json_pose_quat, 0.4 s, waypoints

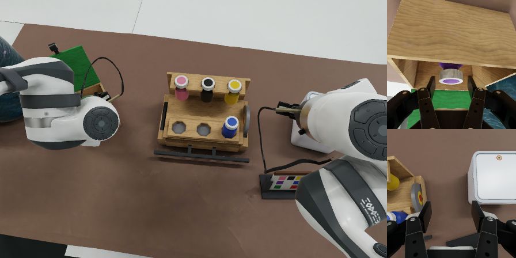R 513 -205 237, 55 -8 -83, -14 -99 0, 59. L 541 408 88, 48 52 -71, -73 68 0, 56. Camera 181 24 777, 42 4 -91, 13 -99 1
{"right": {"position": [0.513, -0.205, 0.237], "rotation": [0.019, 0.955, -0.068, 0.288], "gripper": 0.059}, "left": {"position": [0.541, 0.408, 0.088], "rotation": [0.351, -0.369, 0.847, 0.155], "gripper": 0.056}}

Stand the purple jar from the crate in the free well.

{"right": {"position": [0.513, -0.204, 0.237]}, "left": {"gripper": 0.000}}
